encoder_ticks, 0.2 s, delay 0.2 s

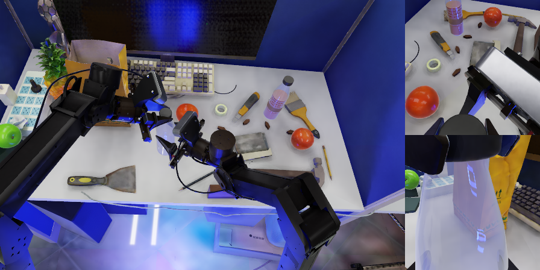R joints 26 108 53 49 -30 -4, 416 -1 158, 55 83 -10, 83 -55 -1, 53. L joints -23 110 102 -36 42 34, 416 -1 243, 21 -84 -50, -97 -25 0, 32. Camera 0 -5 846, 50 -12 -86, -7 -99 10
2341,3274,2646,2605,1709,2007,53,1784,3296,3213,1637,2526,2434,32

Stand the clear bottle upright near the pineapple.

2341,3273,2645,2605,1710,2007,76,1782,3300,3214,1638,2526,2430,0
